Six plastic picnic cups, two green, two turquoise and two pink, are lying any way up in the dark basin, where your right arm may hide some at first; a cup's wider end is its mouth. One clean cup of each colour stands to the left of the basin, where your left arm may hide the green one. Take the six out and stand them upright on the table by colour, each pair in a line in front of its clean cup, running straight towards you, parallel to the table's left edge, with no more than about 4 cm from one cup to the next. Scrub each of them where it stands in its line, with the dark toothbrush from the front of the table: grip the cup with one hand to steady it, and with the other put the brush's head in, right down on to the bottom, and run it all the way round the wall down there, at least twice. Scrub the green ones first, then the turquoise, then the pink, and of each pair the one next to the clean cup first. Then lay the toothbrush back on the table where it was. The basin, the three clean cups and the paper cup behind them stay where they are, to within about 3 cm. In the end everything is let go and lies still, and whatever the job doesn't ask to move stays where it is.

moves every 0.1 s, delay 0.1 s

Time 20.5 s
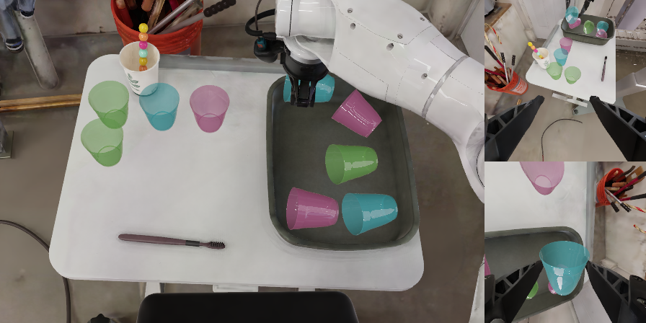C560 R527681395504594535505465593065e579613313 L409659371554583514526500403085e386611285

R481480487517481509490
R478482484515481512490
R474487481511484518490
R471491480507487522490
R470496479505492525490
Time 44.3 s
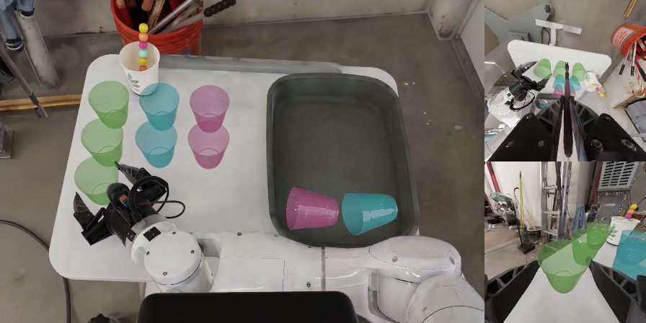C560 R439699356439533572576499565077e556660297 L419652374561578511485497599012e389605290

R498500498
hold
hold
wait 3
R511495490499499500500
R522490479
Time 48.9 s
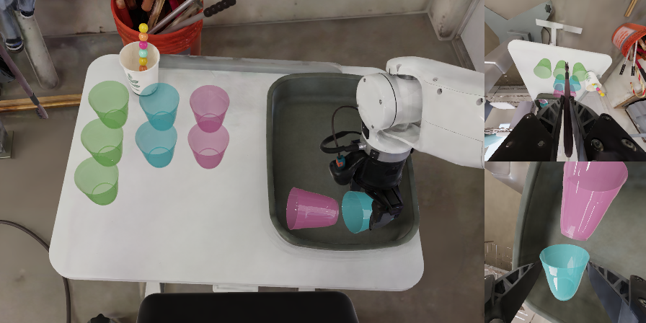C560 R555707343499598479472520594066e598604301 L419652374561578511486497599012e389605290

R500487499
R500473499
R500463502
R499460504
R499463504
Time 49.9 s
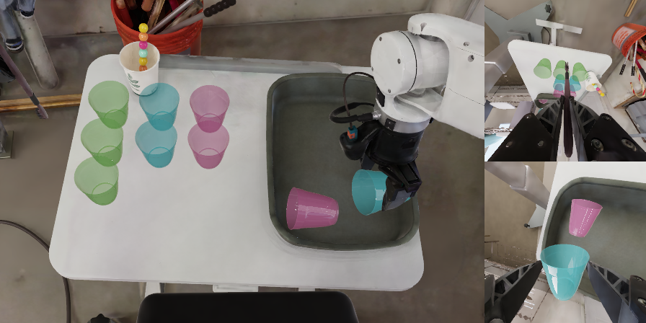C560 R555687342499598479472520594066e600595297 L419652374561578511486497599012e389605290

hold
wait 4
R489493502502504505490
R477487503504508510490
R466483505507512515490
R459484505508514518490
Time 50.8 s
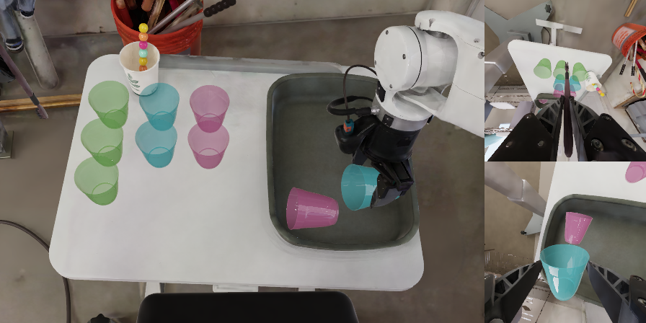C560 R546683344485598485480512597066e603596295 L419652374561578511486497599012e389605290

R453488505509515520490
R449492504509516521490
R448497502508516521490
R448500502508516520490
R448502501508515520490
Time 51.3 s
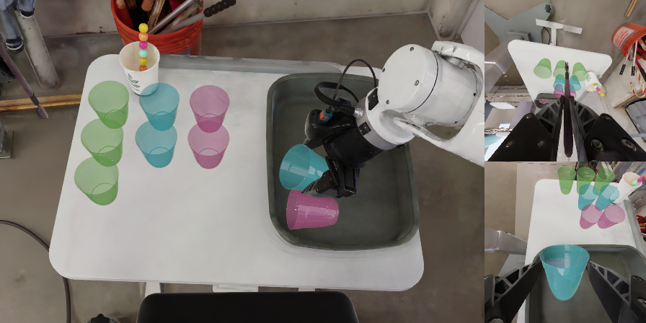C560 R519678349449585513510492599066e609605288 L419652374561578511486497599012e389605290

R447502501508515521490
R447502501507516521490e499533499
R447503499507515520490e493537504
R445504498507515521490
R444505497507515521490
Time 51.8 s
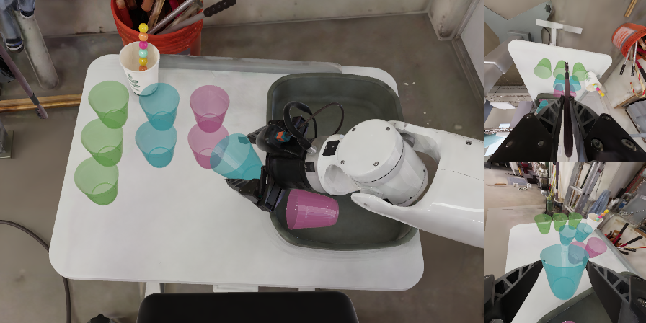C560 R492677353430556545544484588066e606621289 L419652374561578511486497599012e389605290

R446510497507515521490
R447515496507514521490
R455526497505513519490
R460533497505513517490e452560500
R470538498503511512490e457553492
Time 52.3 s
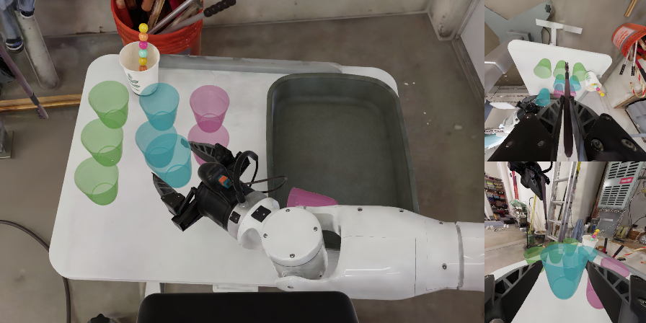C560 R468682355432519570571493570066e590642295 L419652374561578511486497599012e389605290

R477540497501508510490
R489532500501505505490
R495529499
R499519500
R500513499
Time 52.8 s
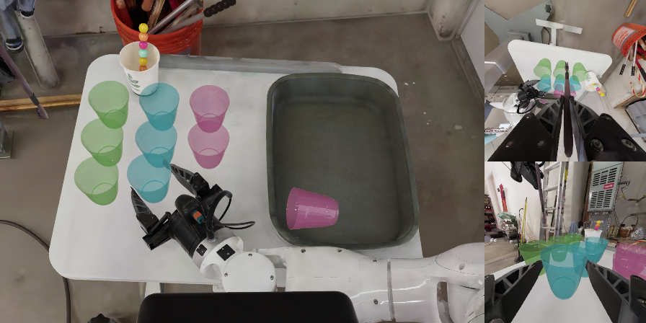C560 R462696355436513576576498565066e577656293 L419652374561578511486497599012e389605290

R500506499500500501514
R500503499500500501514
R499502498500499500512
R500502499
hold
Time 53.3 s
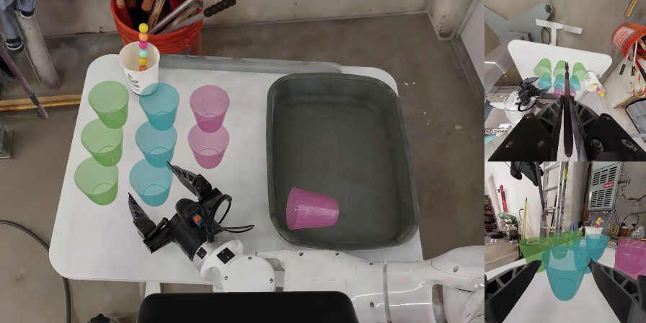C560 R462697355435512575576499565078e576657292 L419652374561578511486497599012e389605290

hold
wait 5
R510498489
R520496478500499499500
R527497474498496495500
R530496476497493491500
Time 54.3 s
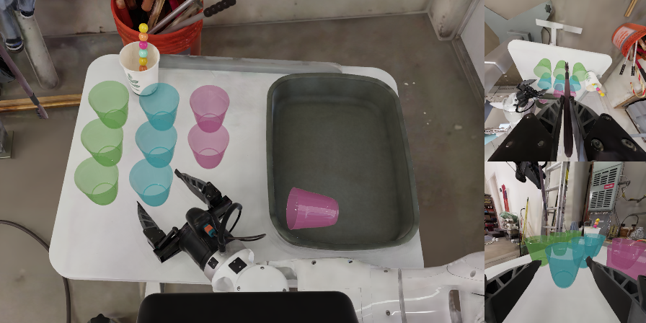C560 R468698348434515573574497567078e584653290 L419652374561578511486497599012e389605290

R531493486496488486500
R529493494495484483500
R529489503496482481505e535457496
R529489506496481480505e527459497
R529487510496482480500
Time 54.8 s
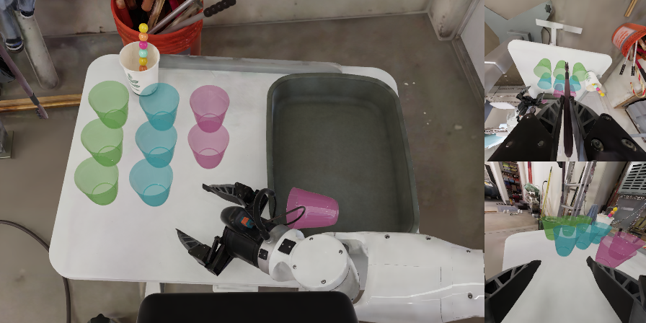C560 R483698342425546547546486587083e601636289 L419652374561578511486497599012e389605290

R528488511497482479500
R527487510497482480500
R528489511496482479500
R528491511495485478500
R525490511495488478500
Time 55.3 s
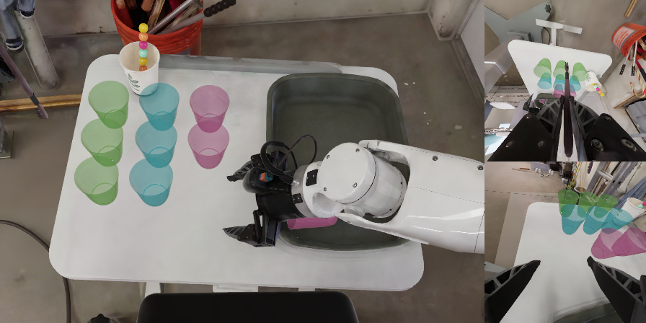C560 R497696343436574519512485598083e604620293 L419652374561578511486497599012e389605290

R524491509494491476500
R524492509493494475500
R523492508493496475500e471475528
R524493508493498474500e466473527
R523493506493498474500
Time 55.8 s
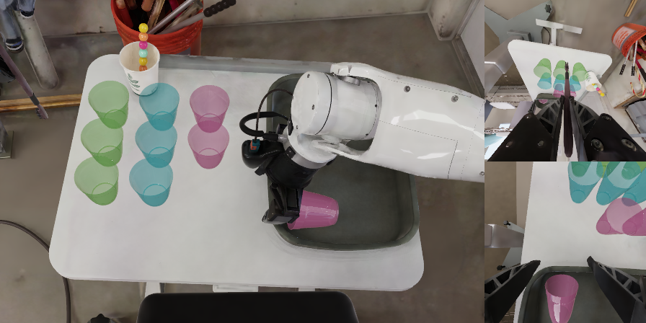C560 R512694344479598497496502600083e590606307 L419652374561578511486497599012e389605290

R524493507493497473500
R524493507493498474500
R523494508494498476500
R519495507495498480500
R515496506496499484500e458480507
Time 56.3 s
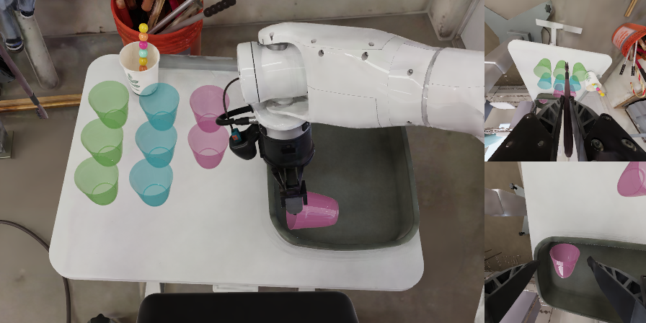C560 R524692346522596482496519598083e570593316 L419652374561578511486497599012e389605290

R508498504498500492500e474486503
R505498504501499497500
R501499502
hold
hold
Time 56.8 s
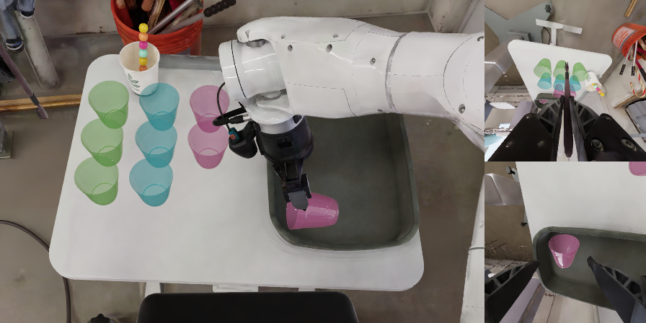C560 R527691347528594481497521598083e562590317 L419652374561578511486497599012e389605290

hold
R502507499
R504515497
R507524493
R509529492
R509528492e501510502
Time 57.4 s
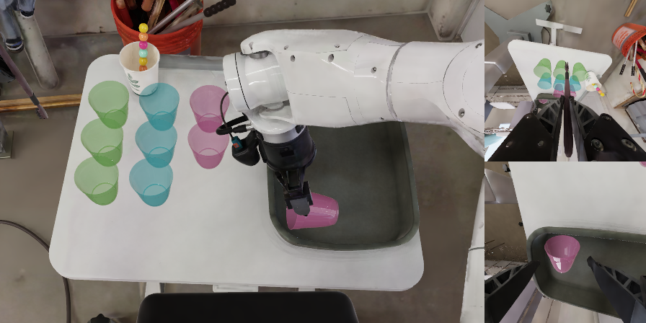C560 R529699346528594482496519598083e563593318 L419652374561578511486497599012e389605290

R508524493e500507501
R506516495
R503512495
R502507497499501501460
R501503498499501501460
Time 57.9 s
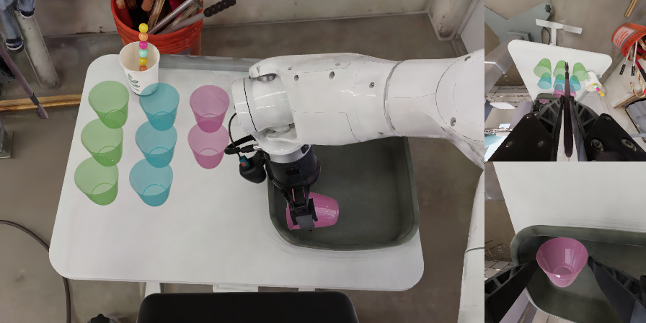C560 R531707344528594481497520598069e563597319 L419652374561578511486497599012e389605290

R500501500500500500460e498497500
R500501500500500500460e497497500
R500500500500500500460
R500500500500500500460
R500487500
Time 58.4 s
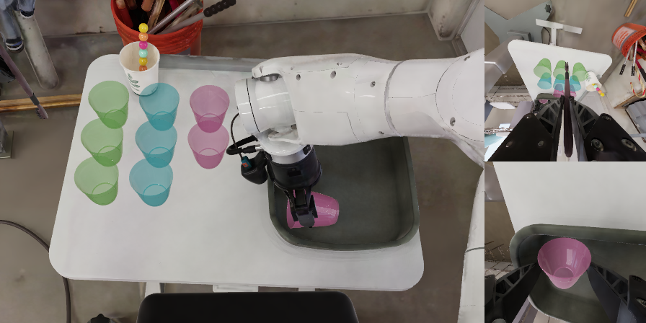C560 R531707344528594481497521598064e563595318 L419652374561578511486497599012e389605290

R500473500
R500463501
R499461502
R499464502
R499467502e497471491
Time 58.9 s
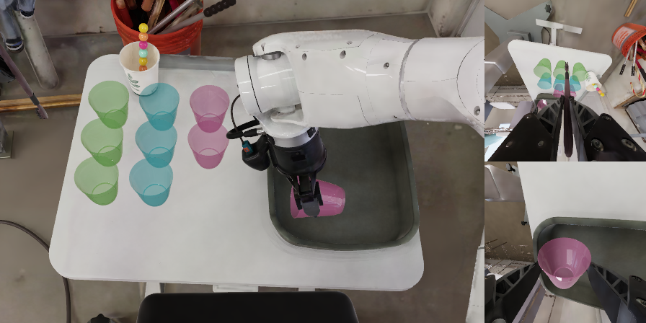C560 R531693343528594481497521598064e564587316 L419652374561578511486497599012e389605290

R499481501e496480494
R501492503
hold
hold
hold
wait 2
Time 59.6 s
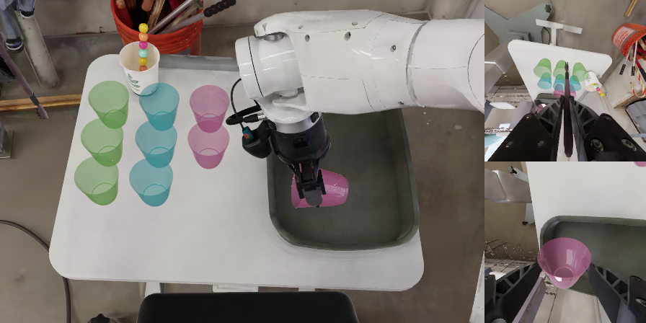C560 R531686344528594481497520598064e565581314 L419652374561578511486497599012e389605290

hold
R494495501502500506490
R488490502505501513490
R481485504507502520490
R477484504508503524490
R473486505508503526490
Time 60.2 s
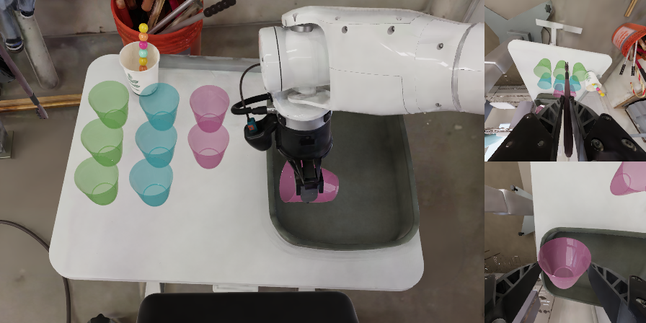C560 R524682345503599490495510599064e577582309 L419652374561578511486497599012e389605290

R471489505508503527490e542514480
R469494504509504526490e538521482
R469498504509505525490
R467500502507509525490
R468501503506513524490
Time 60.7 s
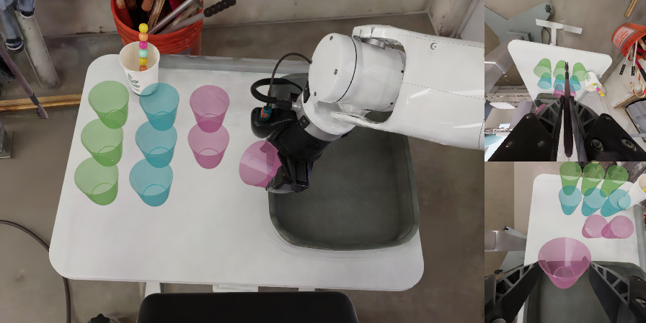C560 R509679349461592507501493600064e595591301 L419652374561578511486497599012e389605290

R468503503506516523490
R469505502505518522490
R472512500504519522490
R475518500504520522490e506544492
R480527498503519520490e501546495
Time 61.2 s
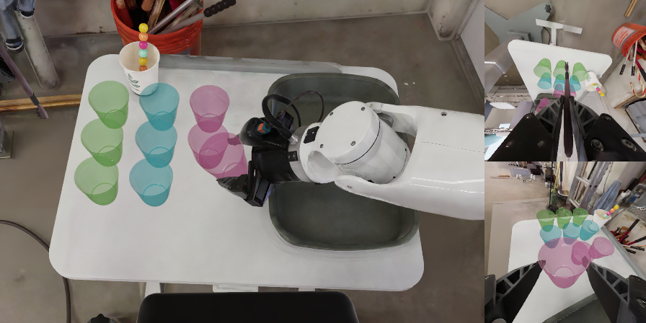C560 R492680354433563539541488590064e602610296 L419652374561578511486497599012e389605290

R482532497502518519490
R487536496501514515490
R490538495500510511490
R496534497499506505490
R498530497499502502490
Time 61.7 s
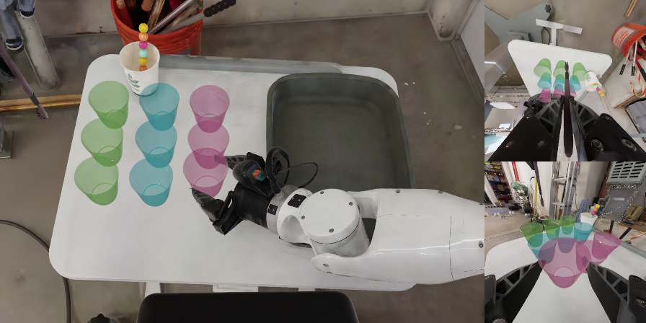C560 R485693354430544556562497579064e600626296 L419652374561578511486497599012e389605290

R500519500
R501515499
R501507500500501499514
R501504500500501499514e500505497
R500502500500500500512e501504497
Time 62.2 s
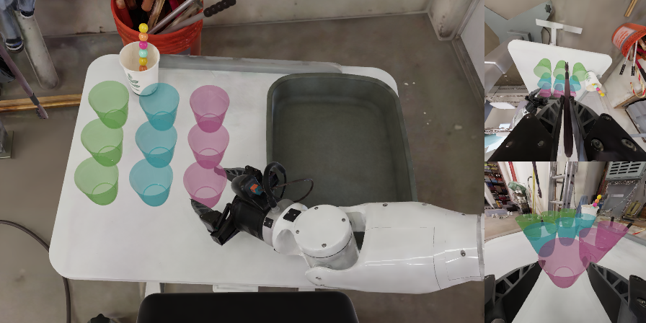C560 R485700353431543558563498578070e597631297 L419652374561578511486497599012e389605290

hold
R502501502
R502501502
R502500501
hold
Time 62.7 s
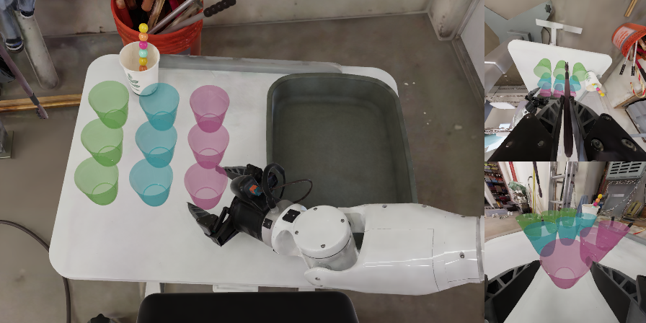C560 R485701353431543558563498578077e598631295 L419652374561578511486497599012e388605289

hold
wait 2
R510492492 L510502494503499497490
R520484484499500499500 L521503489507499495490
R525471485497499497500 L527505479510499491490
R523459489495499497500 L531505475513498488490
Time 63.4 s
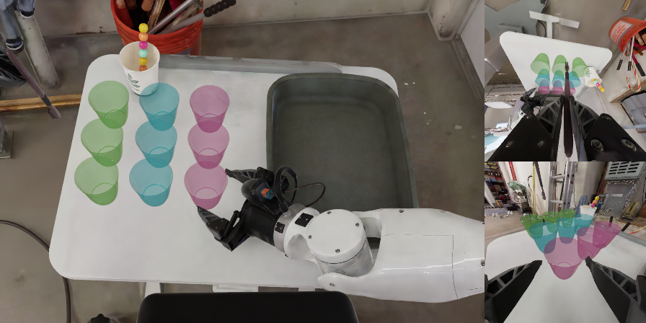C560 R491696348431547555562499578077e603627292 L427652371567571520483488598012e384606281

R515445506492499496500 L526508475510498490490
R507438518490498494500 L523507478508499492490
R496436534491497497460e496479511 L517505490502500498490
R489443541489497500460e486485523 L511506499495501504490
R478459548488498506460 L507502511490503509490
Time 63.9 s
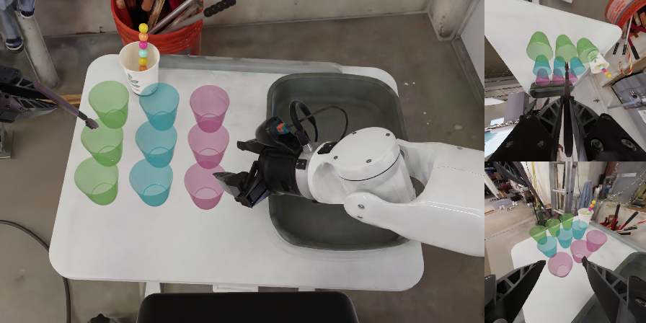C560 R494671355433563539559513580044e605616292 L437656364572564527480482596012e380608271

R469471552488498510472 L502500518487503512490
R461495547487499515484 L501497521489502510490
R453507545489500520495 L501497518491502508490
R451524532490499518500 L500499510496501505490
R451529525491500515500e451539521 L501498505
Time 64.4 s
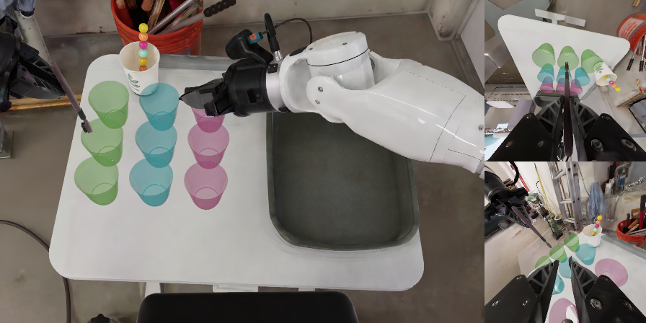C560 R473667377415547525547544576016e588619307 L438656371561578511486497599012e386607286

R455530516495502505500e456531515
R459529509499504497500
R465523502505504485500 Le500492500
R470523498507505477500 Le500492500
R471517494508504475500 L497499500
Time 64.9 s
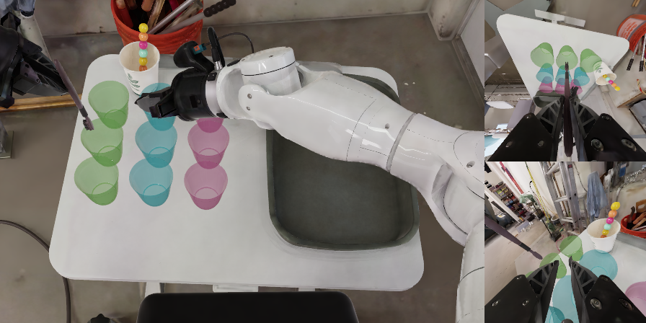C560 R455682383426558533559535572016e567628315 L437656371561578511486497599012e387606287

R472516492508503476500
R476512494507502481500e460501505
R481510496506502485500e464503502
R490505498503502492500
R495502497
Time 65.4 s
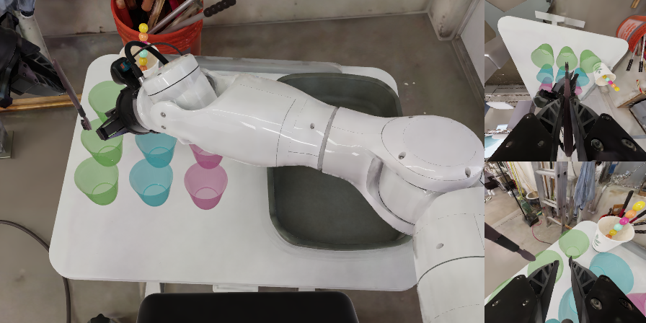C560 R445688380448574543569507572016e552626318 L437656371561578511486497599012e387605287

hold
hold
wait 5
R500505500
R500510500
R500516500
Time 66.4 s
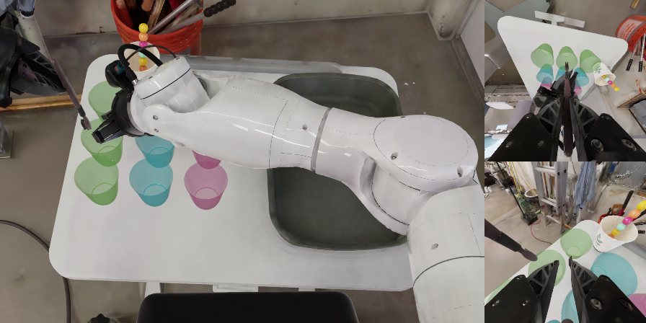C560 R445690381449574543570506571016e550627318 L437656371561578511486497599012e387605286

R499519500
R500518499 L502507501
R500514498 L503514501
R500508499499500500484 L505524500
R499504499499500500484 L505529500
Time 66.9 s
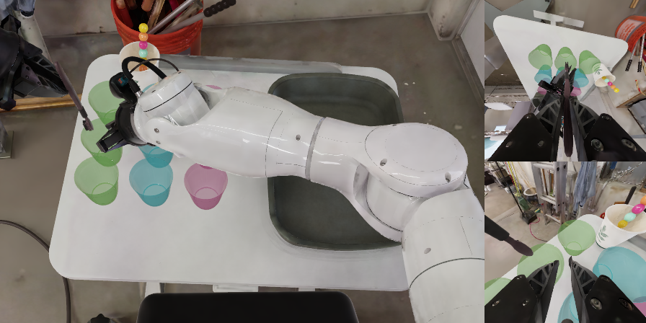C560 R445696381449575543570507571005e549629317 L438660372561578512485496599012e387606287

R499501499500500501495 L504534499
L503536499
L503534498e504505505
L503530498e504504506
L501521499
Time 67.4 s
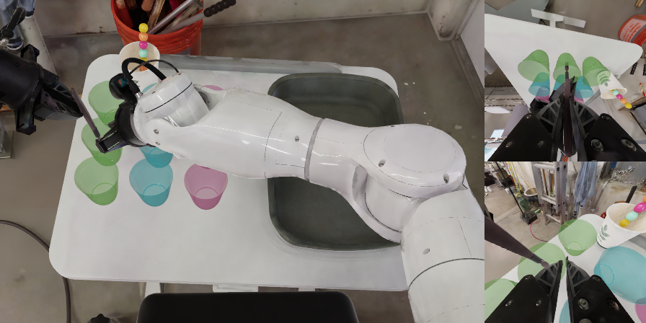C560 R445696381449574543570507571003e548629317 L439676373561578512486496599012e388610289

L502514500
L502507499
L501503499
hold
hold
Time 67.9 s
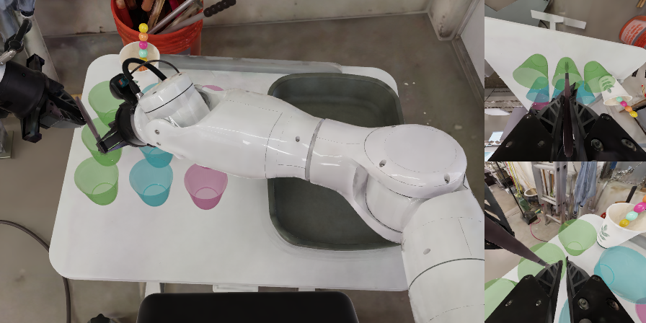C560 R445696381449574543570507571003e549629317 L439680373561578512486497599012e389610290

L502501499
L502501499
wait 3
L500501500
L500502500
L500503500
L499503500
L499503500
L499503500
L500500500
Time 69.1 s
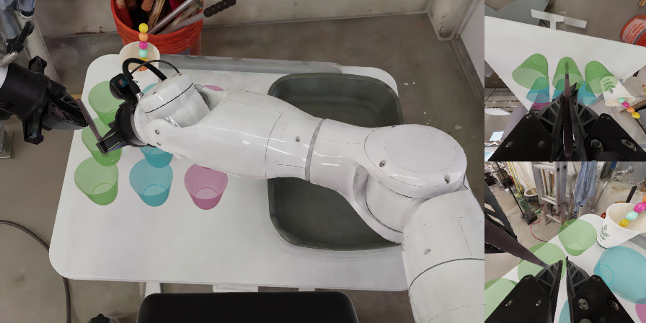C560 R445696381449574543570507571003e549630317 L440680372561578511486497599012e389611290

hold
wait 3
L496499502503500504490
L493498505505500507490
L492498500500500508490
L493498495494500507490
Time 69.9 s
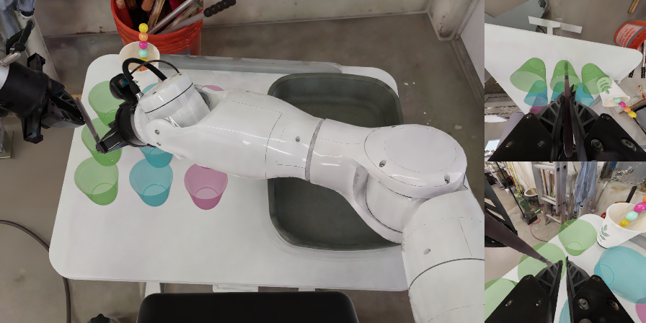C560 R445696381448574543570507571003e549630317 L437680373555583513486493599012e389610290

L498499494492500502490
L502499494492500498490
L505500496494500493490
L507501498496499490490
L507503501500499490490
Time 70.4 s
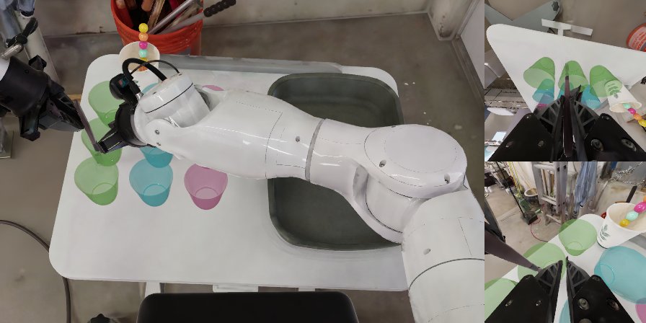C560 R445696381448574543570507571003e549630317 L439680370558581503487505599012e391610292

L509502504504499489490
L507502507508499491490
L504503508509499494490
L501501507509499498490
L499500507509499502490
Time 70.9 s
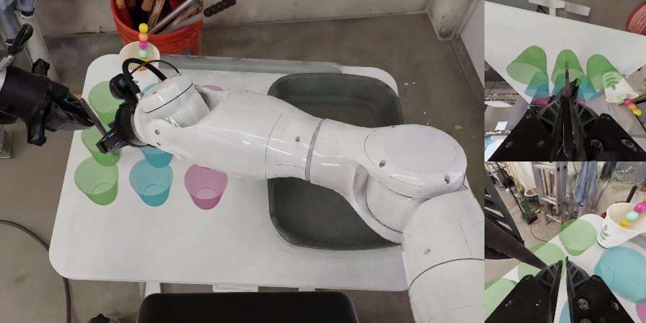C560 R445696381448574543570507571003e549630317 L442681373569571513486496599012e390613290

L495498505506499506490
L491498503504499509490
L489497500500499511490
L490497497496499511490
L493497494493500508490
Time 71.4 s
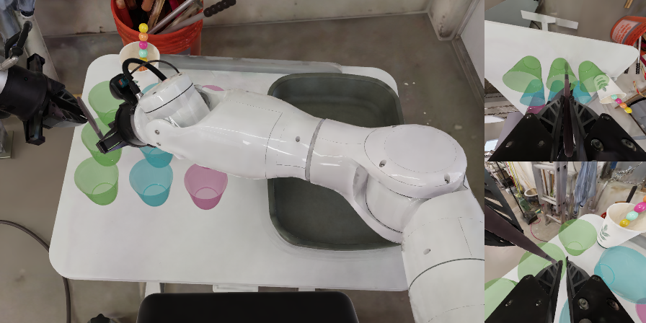C560 R445696381448574543570507571003e549630317 L438680374556581517485490598012e388611288

L496498492491501506490
L498499493491500502490
L501499494491500498490
L505500496494500493490
L508501498496500490490
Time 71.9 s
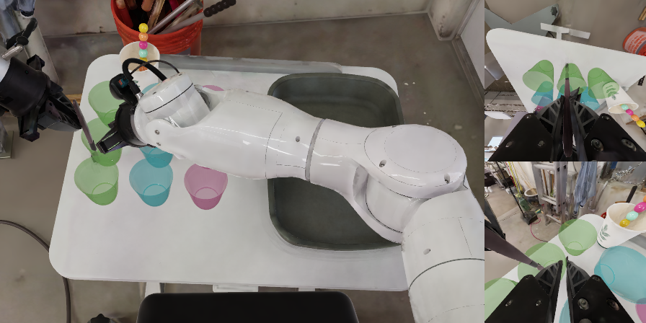C560 R445696381448574543570507571003e549630317 L439680370557582504487504599012e390610291

L508503501500499490490
L509502505504499489490
L506502507508499491490
L504502508509499494490
L501501507509499498490
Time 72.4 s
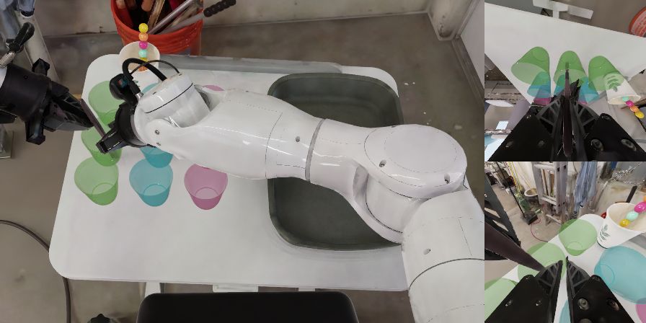C560 R445696381448574543570507571003e549630317 L442681373569572511486498599012e390613290

L499500507509499502490
L495498505506499506490
L491498503504499509490
L489497500500499511490
L489497497496499511490
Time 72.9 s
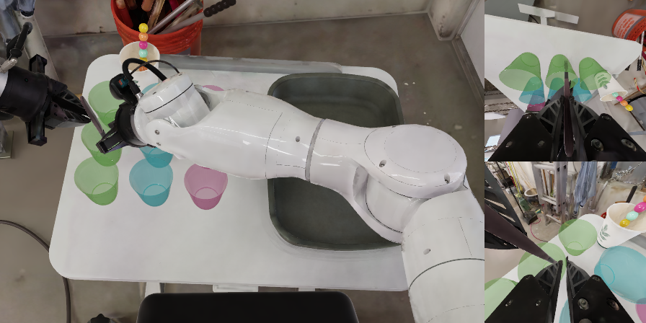C560 R445696381448574543570507571003e549630317 L439681375560578518485488598012e388611288

L493497494493500508490
L496498492491501506490
L499499493491500502490
L501499494491500498490
L506500496494500492490
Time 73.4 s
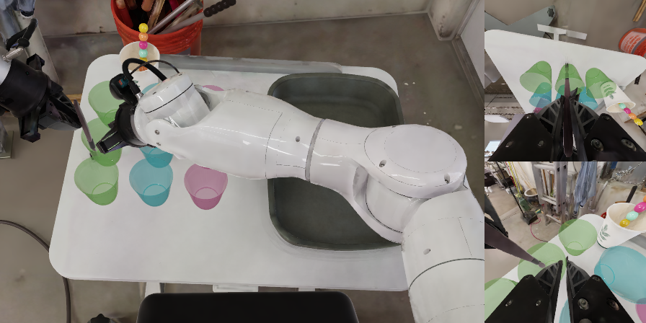C560 R445696381448574543570507571003e549630317 L437680371553584507486501599012e390609291

L510501499497500488490
L508503501501499488490
L508503504504499490490
L505502506506499493490
L503501508509499496490
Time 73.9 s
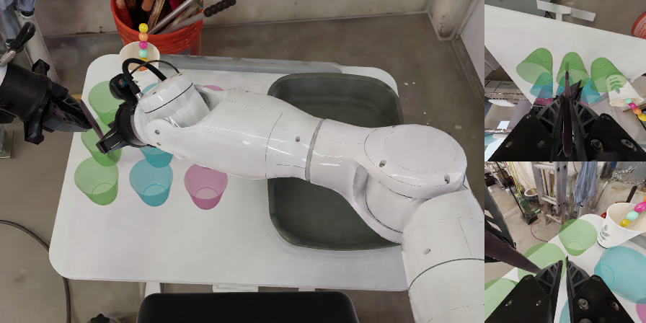C560 R445696381448574543570507571003e549630317 L442680372568573508487502599012e390612291

L499500508509499501490
L496499506508499504490
L494497503504499507490
L491497499500499509490
L495488498498500505490
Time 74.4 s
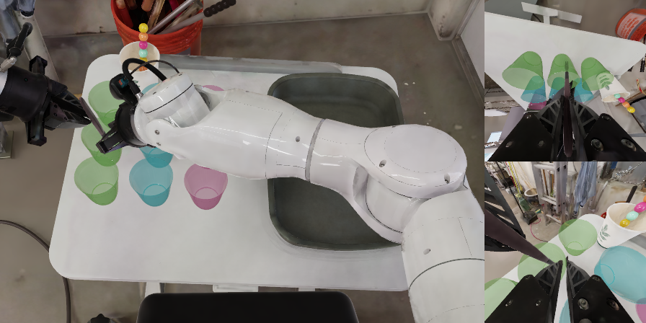C560 R445696381448574543570507571003e549630317 L440681374561577516485491598012e388612288

L498479496496501500490
L499469497497500499490
L498462499498499499490
R500501500500500499515 L499459500
R500501500500500499515 L498460501
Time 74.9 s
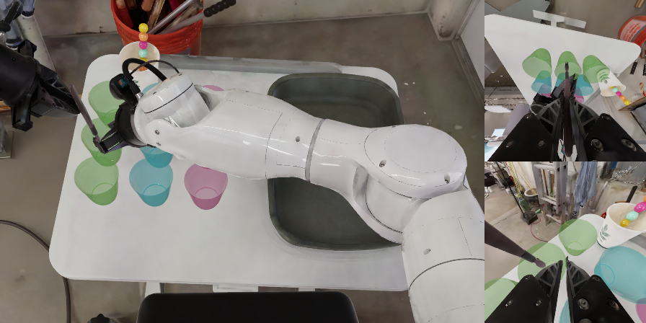C560 R445697381449574543570507571006e549630317 L439667372561578511485497599012e387607287

R500499501500500500511 L498466501
R499497502 L498472501
R499497502 L499485501e501491501
R500498502 L500494501e501493502
R499498501
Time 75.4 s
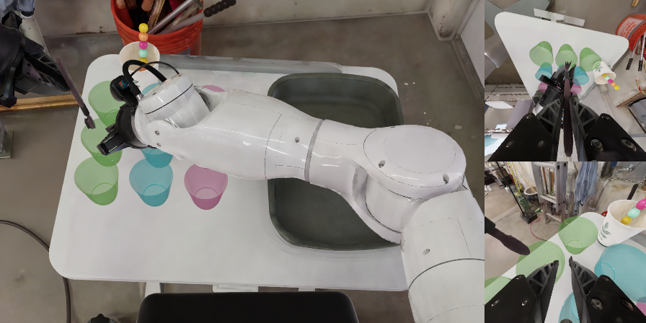C560 R445697380449575543570507571017e548630317 L438656372561578512485497599012e387603287

R499498501
hold
hold
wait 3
R500484497 L499500487
R501469495 L498501474499501500490
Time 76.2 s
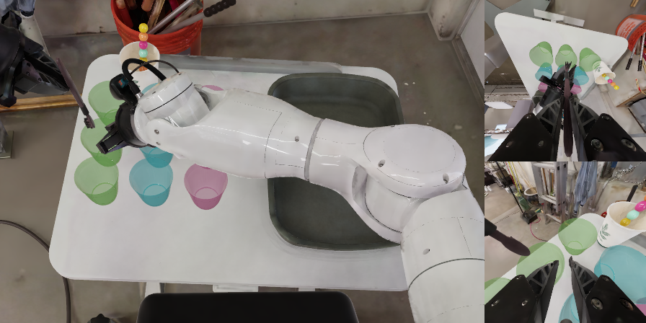C560 R445695380449575542570507571017e549628318 L438656370561578512486496599012e386603284

R500454490 L497502466
R501449485 L498502464
R499461476 L497502466
R500476471 L498501470
R500505468 L499501483
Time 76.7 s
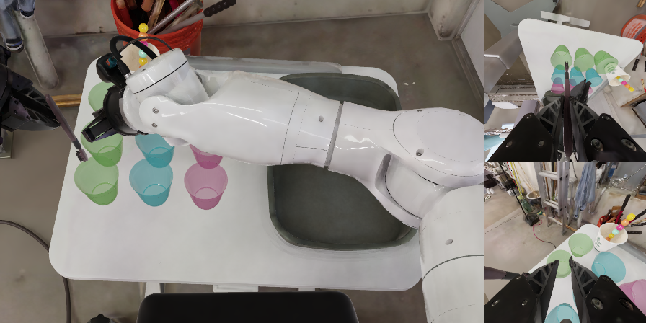C560 R445676371449575543570507571017e554625318 L437657353562578511486497599012e380603272

R500523470e507523493 L500500495
R502537476e504527492 L500500500
R501537482
R502524490
R502511494
